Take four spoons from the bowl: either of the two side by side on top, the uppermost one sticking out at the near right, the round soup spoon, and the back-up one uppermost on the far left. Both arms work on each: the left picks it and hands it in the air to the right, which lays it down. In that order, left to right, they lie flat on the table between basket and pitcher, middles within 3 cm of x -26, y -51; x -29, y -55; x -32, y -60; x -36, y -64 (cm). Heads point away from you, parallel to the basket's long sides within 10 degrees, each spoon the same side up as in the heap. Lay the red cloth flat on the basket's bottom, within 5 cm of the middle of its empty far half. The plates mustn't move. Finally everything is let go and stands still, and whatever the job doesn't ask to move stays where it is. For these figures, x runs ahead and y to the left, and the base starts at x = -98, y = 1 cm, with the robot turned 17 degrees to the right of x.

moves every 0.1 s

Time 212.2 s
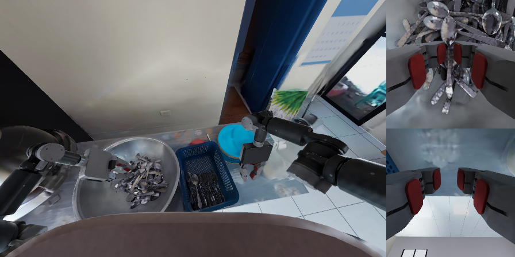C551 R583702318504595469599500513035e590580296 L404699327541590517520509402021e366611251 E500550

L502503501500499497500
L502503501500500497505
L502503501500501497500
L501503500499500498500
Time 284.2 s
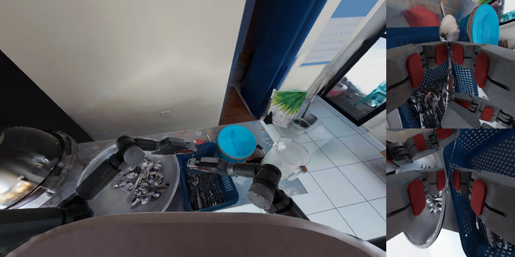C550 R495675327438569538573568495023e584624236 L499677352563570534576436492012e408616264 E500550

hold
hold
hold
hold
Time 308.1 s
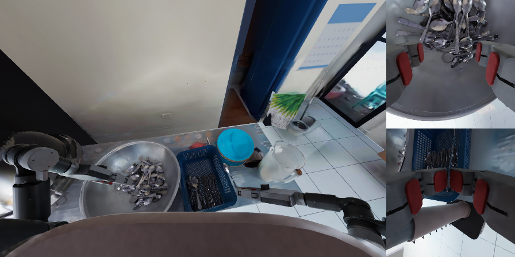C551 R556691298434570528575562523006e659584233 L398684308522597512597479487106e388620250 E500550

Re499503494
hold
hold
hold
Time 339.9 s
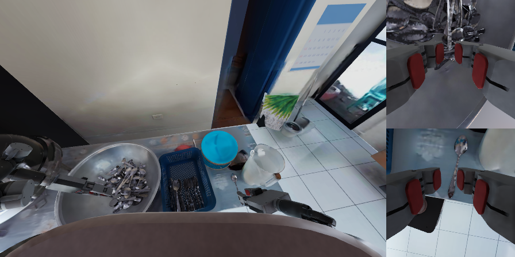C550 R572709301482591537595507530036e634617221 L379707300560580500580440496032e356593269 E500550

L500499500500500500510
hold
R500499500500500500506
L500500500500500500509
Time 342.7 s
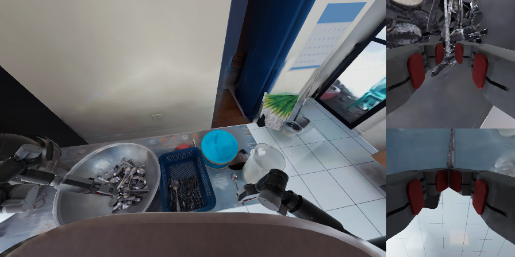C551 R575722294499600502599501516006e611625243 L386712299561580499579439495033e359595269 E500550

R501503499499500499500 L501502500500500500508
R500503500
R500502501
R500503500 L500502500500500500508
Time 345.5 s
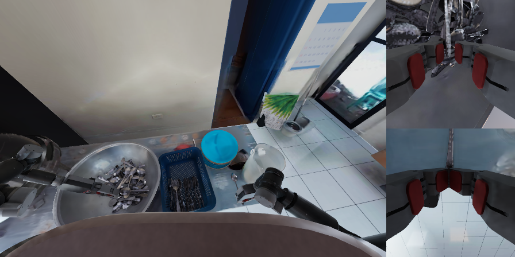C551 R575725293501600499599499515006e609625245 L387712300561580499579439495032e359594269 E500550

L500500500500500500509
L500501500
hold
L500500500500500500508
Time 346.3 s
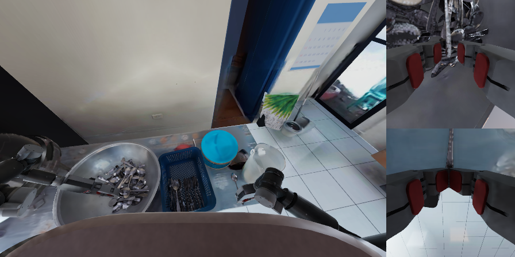C551 R575725293501600499599499515006e609625245 L387712300560580499580440495032e359594269 E500550

hold
L500501500500500500506
hold
hold
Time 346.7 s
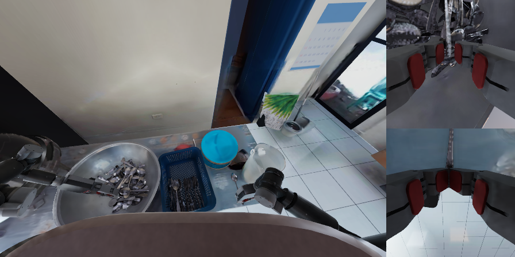C551 R575725293501600499599499515006e609625245 L387712300560580499580440495031e359594269 E500550

L500500500500500499508
hold
hold
L500501500500500500508
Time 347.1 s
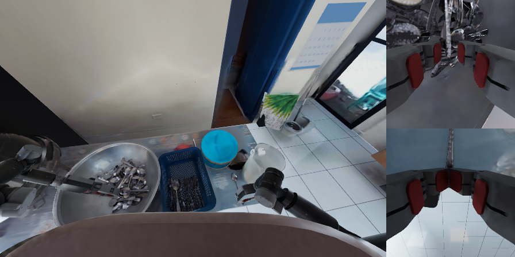C551 R575725293501600499599499515006e609625245 L387712300561580499579439496038e359594268 E500550

hold
hold
L500501500500500500506
hold
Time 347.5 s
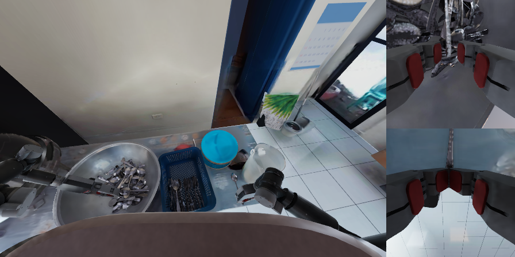C551 R575725293501600499599499515006e609625245 L387712299561580499579439496033e359594268 E500550

hold
L500500500500500500505
R500501500 L500501500500500500506
R500502500
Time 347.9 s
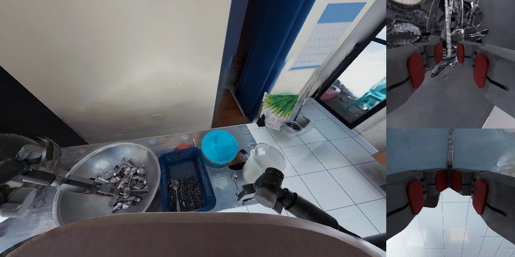C551 R575725294501600500599499515006e609625245 L387712300561580499579439496034e359594268 E500550

R500503500
R500503500 L500501500500500500510
R500503499
R500503500
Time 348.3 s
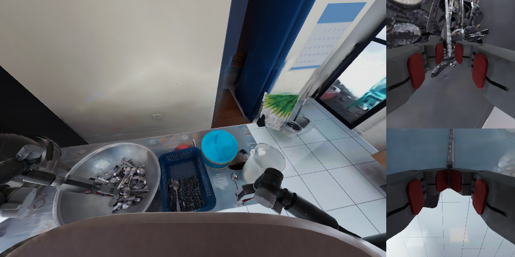C551 R575726294501600500599500515006e609625245 L386713299561580499580440496033e359594268 E500550

R500504500 L500500500500500500509
R500504500
R500503500
R501503500 L500501500500500500509
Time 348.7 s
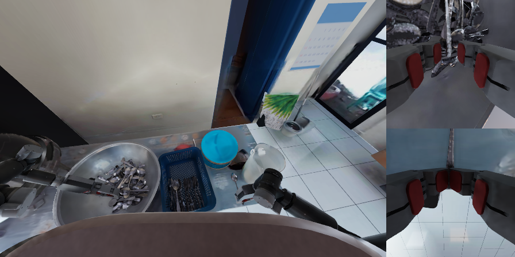C551 R575727294501600500599499515006e609625245 L386713299561580499580440496038e359594268 E500550

R500503500
R500503500
R500503500 L500501500500500500509
R500504499
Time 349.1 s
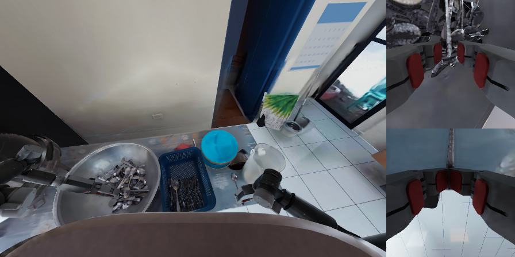C551 R575728294501600500599499515006e609625245 L386713299561580499580440496036e359594268 E500550

R500504499
R500503500 L500500500500500500506
R501503500
R500503500
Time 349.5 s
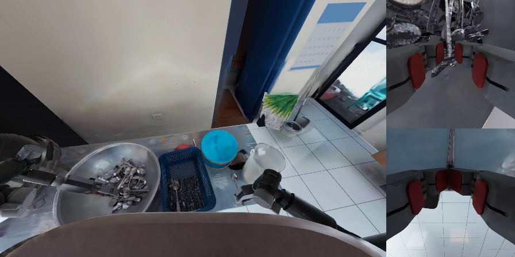C551 R575729294500600500599500515006e609625245 L386713299560580499580440496027e359594268 E500550

R500503500 L500501500500500500507
R500503500 L500501500500500500505
R500504500
R500504500 L500500500500500500505
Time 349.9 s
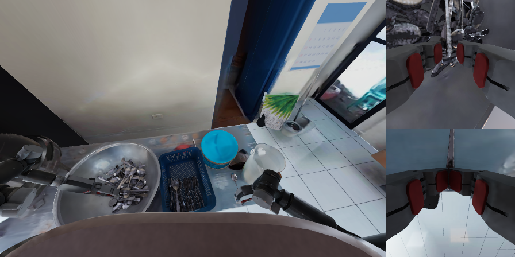C551 R575730294501600500599500515006e609625245 L386713299560580499580440496036e359594268 E500550

R500503500 L500500500500500500506
R500500500
R500500500 L500501500500500500506
hold
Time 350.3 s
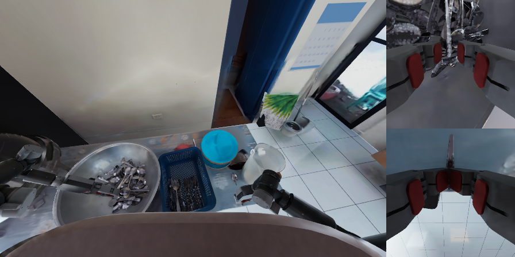C551 R575730294501600499599500515006e609625245 L386713299560580499580440496031e359594268 E500550

hold
L500501500500500500508
hold
hold
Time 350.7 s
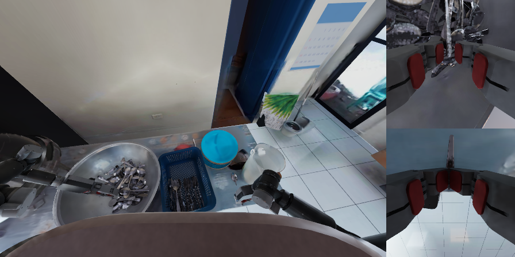C551 R575730294501600499599500515006e609625245 L386713299560580499580440496027e359594268 E500550

L500500500500500500507
hold
hold
L499501499500500500507
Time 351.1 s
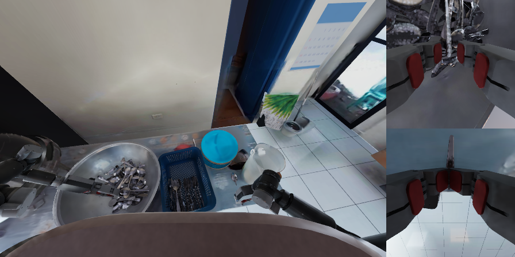C551 R575730294501600499599500515006e609625245 L386713299560580499580440496036e359594268 E500550

L499501500500500500505
hold
L500500500500500500505
hold
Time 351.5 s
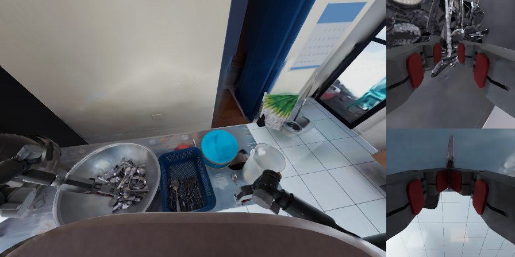C551 R575730294501600499599500515006e609625245 L386713299560580499580440496035e359594268 E500550

hold
hold
L500501500500500500507
hold
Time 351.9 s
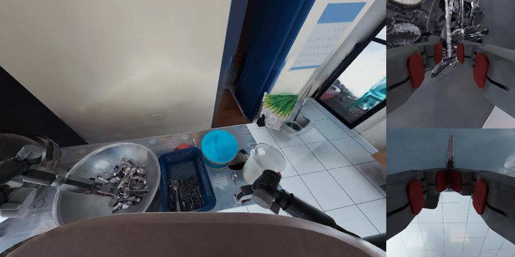C551 R575730294501600499599500515006e609625245 L386713299560580499580440496034e359594268 E500550

hold
L500501500500500500510
hold
hold
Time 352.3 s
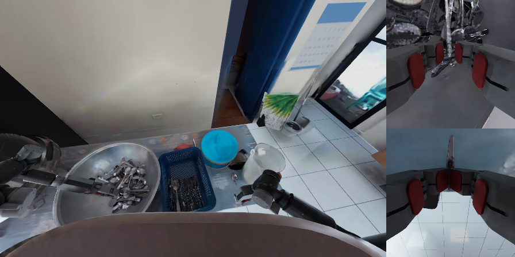C551 R575730294501600499599500515006e609625245 L386713299560580499580440495032e359594268 E500550

L500500500500500500509
hold
hold
L500501500500500500509
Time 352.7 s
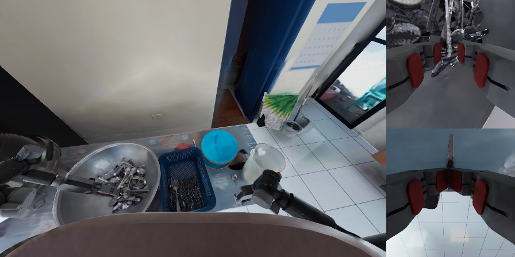C551 R575730294501600499599500515006e609625245 L386713299560580499580440495036e359594268 E500550

hold
hold
L500500500500500500510
hold
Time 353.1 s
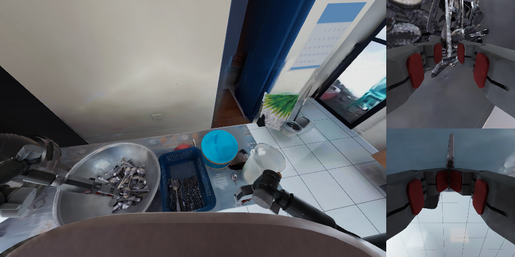C551 R575730294501600499599500515006e609625245 L386713299560580499580440495031e359594268 E500550

hold
L500501500500500500506
hold
hold
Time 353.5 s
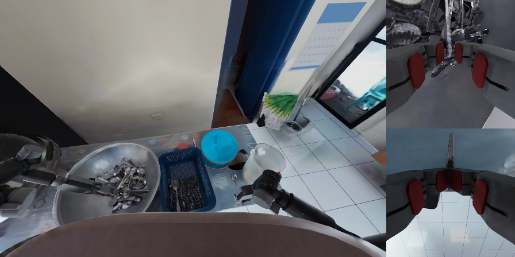C551 R575730294501600499599500515006e609625245 L386713299560580499580440495032e359594268 E500550

R503501501500498500500 L500501500500500500507
R507501503500496500500
R508500503500496500500
R509500503500496500500 L500500500500500500508
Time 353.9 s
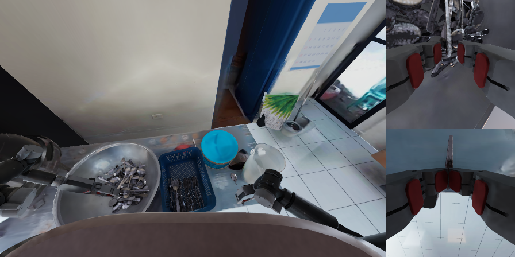C551 R577730294500600499598500519006e611625245 L386713299560580499580440495037e359594268 E500550

R509501503500496500500
R500500500500500500500
R500500500500500500500 L500500500500500500505
R494501502
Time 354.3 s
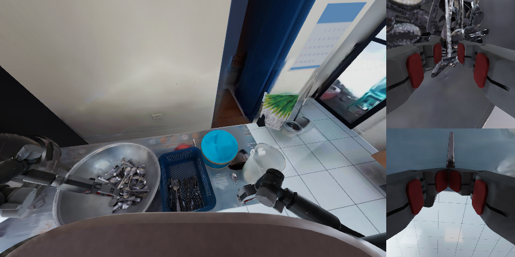C551 R578730294500600499598500522006e612625245 L386713299560580499580440495033e359594268 E500550

R495500499
R497500499 L500500500500500500505
L500500500500500500507
hold
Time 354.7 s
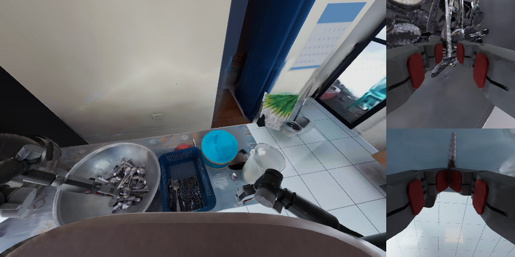C551 R577730294500600499598500522007e611625245 L386713299560580499580440495030e359594268 E500550

hold
L500501500500500500508
hold
hold
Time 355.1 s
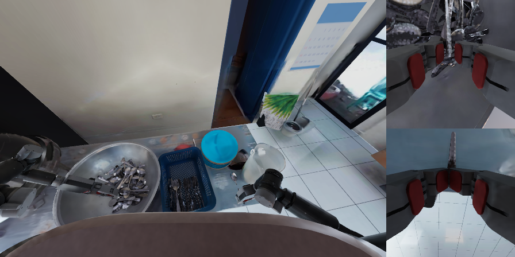C551 R577730294500600499598500522007e611625245 L386713299560580499580440495032e359594268 E500550

L500500500500500500509
hold
hold
L500501500500500500508
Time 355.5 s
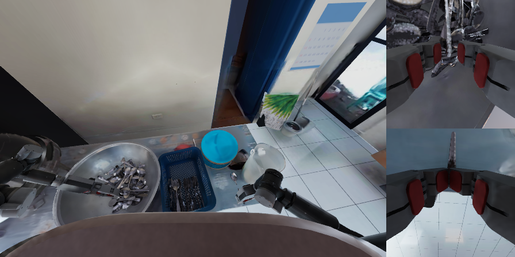C551 R577730294500600499598500522007e611625245 L386713299560580499580440495037e359594268 E500550

hold
hold
L500500500500500500506
hold
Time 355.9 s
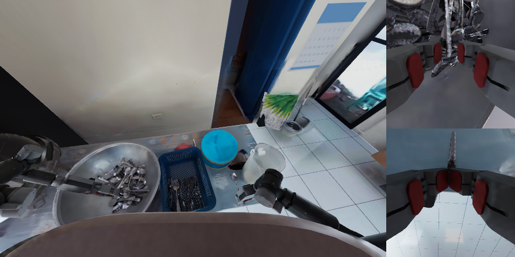C551 R577730294500600499598500522007e611625245 L386713299560580499580440495033e359594268 E500550

hold
L500501500500500500506
L500501500500500500507
hold
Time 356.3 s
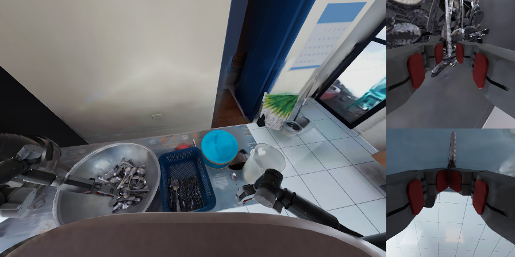C551 R577730294500600499598500522007e611625245 L386713299560580499580440495031e359594268 E500550

hold
L500501501500500500506
hold
hold
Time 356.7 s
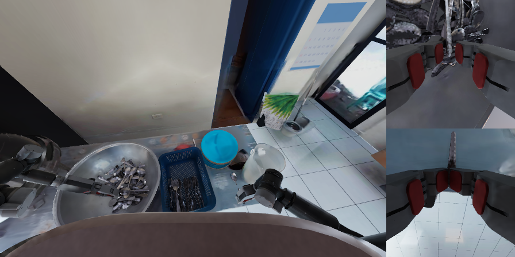C551 R577730294500600499598500522007e611625245 L386713299560580499580440495029e359594268 E500550

L500500500500500500509
hold
hold
L500501500500500500510
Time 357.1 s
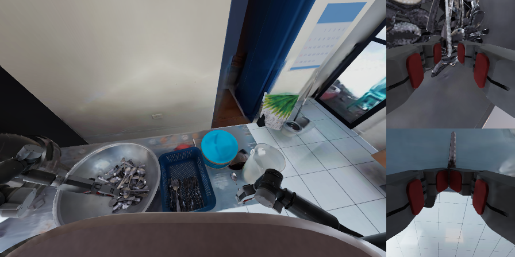C551 R577730294500600499598500522007e611625245 L386713299560580499580440495036e359594268 E500550

hold
hold
L500500500500500500508
hold
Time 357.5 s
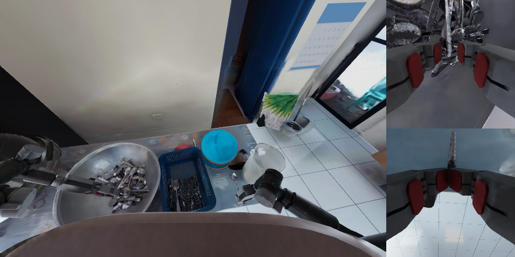C551 R577730294500600499598500522007e611625245 L386713299560580499580440495032e359594268 E500550

hold
L500501500500500500507
hold
hold
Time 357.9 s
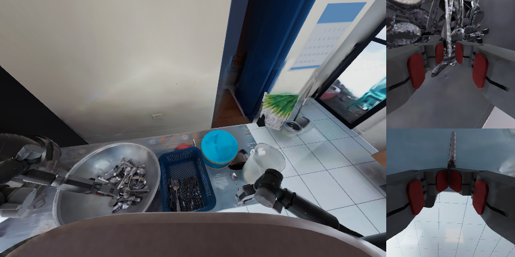C551 R577730294500600499598500522007e611625245 L386713299560580499580440495032e359594268 E500550

L500501500500500500506
R501500500
R500499500
R501500501
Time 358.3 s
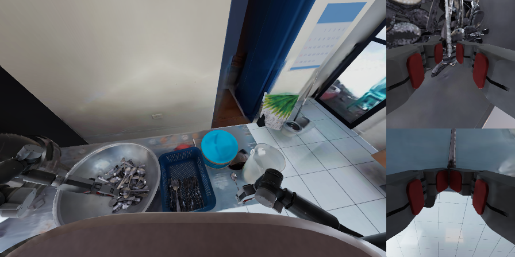C551 R577729294500600499598500522007e611625245 L386713299560580499580440495035e359594269 E500550

R502500501 L500500500500500500507
R502500500
R502501500
R503501501 L500501500500500500509
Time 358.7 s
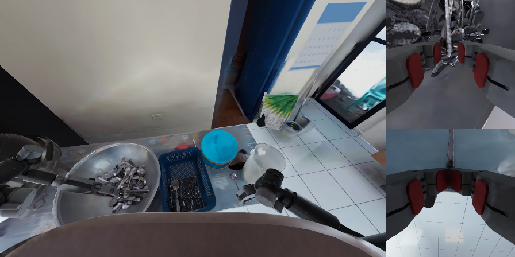C551 R578730294500600499598500522007e612625245 L386713299560580499580440495036e359594269 E500550

R503500501
R503500501
R502500501 L500500500500500500510
R502500501
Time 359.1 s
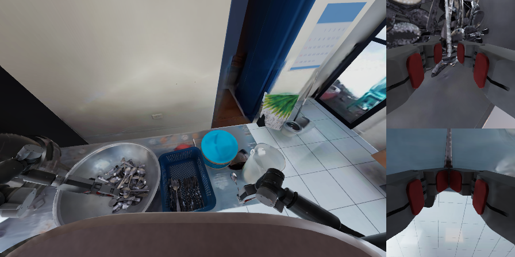C551 R579730294500600499598500522007e612625245 L386713299560580499580440495036e359594269 E500550

R502500501
R503500501 L500501500500500500508
R503500501
R502500501
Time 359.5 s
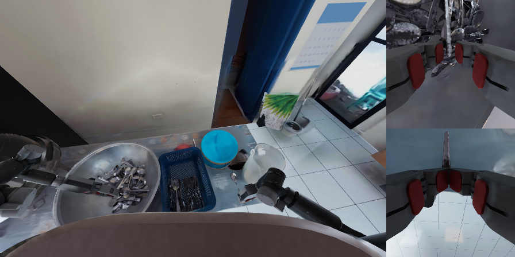C551 R580730295500600499598500522007e613624246 L386713299560580499580440495032e359594269 E500550

R502501501 L500500500500500500505
R503501501
R503500500
R502500501
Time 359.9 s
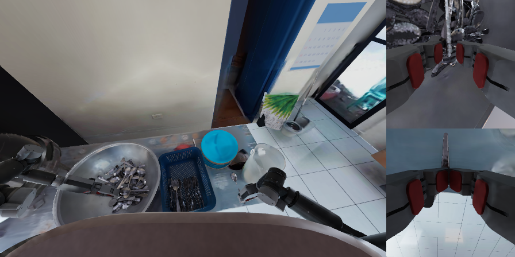C551 R580730295500600499598500522006e614624246 L386713299560580499580440495033e359594269 E500550

R503500501 L500501500500500500507
hold
hold
L500501500500500500509
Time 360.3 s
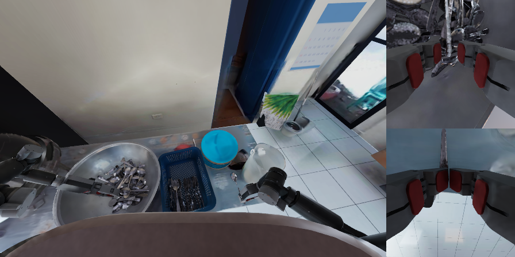C551 R581730295500600499598500522006e614624246 L386713299560580499580440495036e359594269 E500550

hold
hold
L500500500500500500509
hold
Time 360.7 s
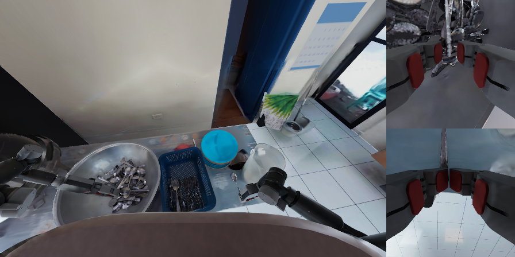C551 R581729295500600499598500522006e614624246 L387713299560580499580440495035e359594269 E500550

hold
L500501500500500500508
hold
hold
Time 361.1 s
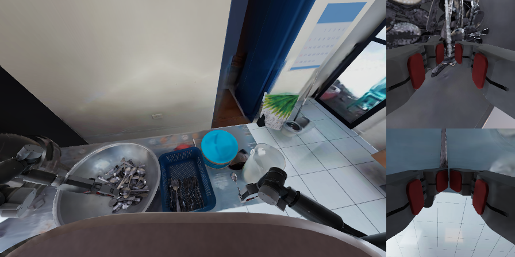C551 R581729295500600499598500522006e614624246 L387713299560580499580440495031e359594269 E500550

L500500500500500500507
L500501500500500500505
hold
hold
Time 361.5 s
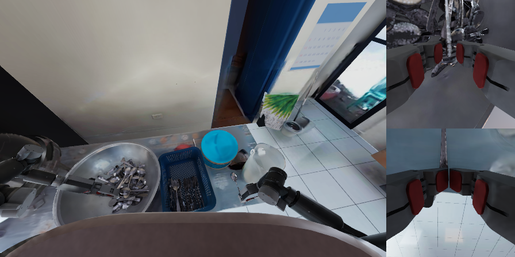C551 R581729295500600499598500522006e614624246 L387713299560580499580440495035e359594269 E500550

L500500500500500500506
hold
hold
L500501500500500500510
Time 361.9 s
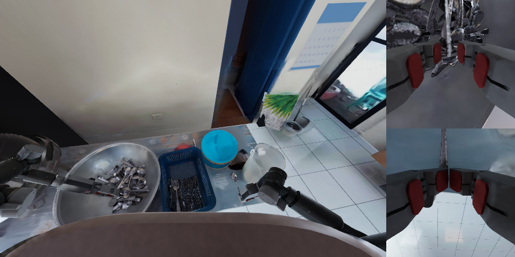C551 R581729295500600499598500522006e614624246 L387713299560580499580440495036e359594269 E500550

hold
hold
L500500500500500500509
hold
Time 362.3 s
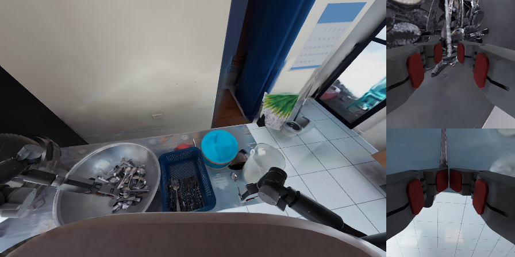C551 R581729295500600499598500522006e614624246 L387713299560580499580440495031e359594269 E500550

hold
L500501500500500500509
hold
hold
